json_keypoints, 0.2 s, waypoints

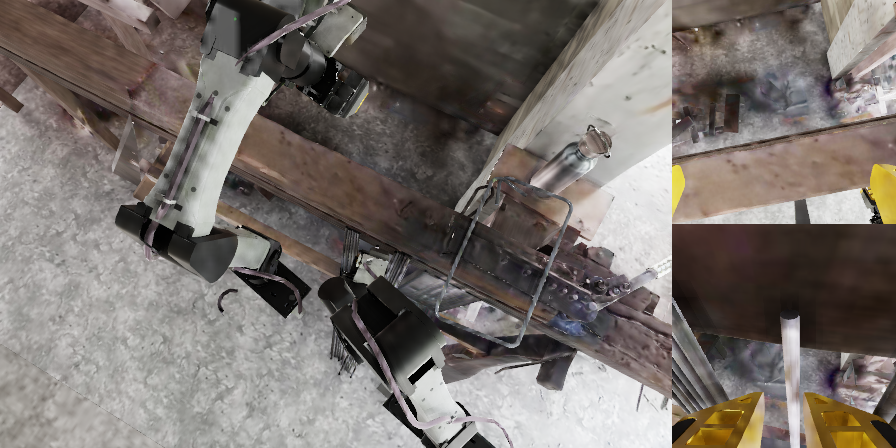R 175 73 -67, 79 34 -51, 38 -92 -2, 19. L 277 281 309, 50 2 -87, 3 -100 -1, 94. Camera -24 6 874, 22 19 -96, 65 -76 0
{"right": {"points": [80.6, 32.6, -5.3, 167.9, 91.4, -66.3, 182.8, 55.3, -67.1]}, "left": {"points": [217.4, 277.7, 413.4, 278.3, 223.6, 308.4, 275.4, 337.5, 309.9]}}

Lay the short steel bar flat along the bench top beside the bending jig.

{"right": {"points": [92.3, 31.9, -3.9, 179.4, 89.2, -65.9, 193.5, 56.7, -66.0]}, "left": {"points": [217.4, 277.6, 413.5, 278.4, 223.5, 308.7, 275.5, 337.4, 310.2]}}
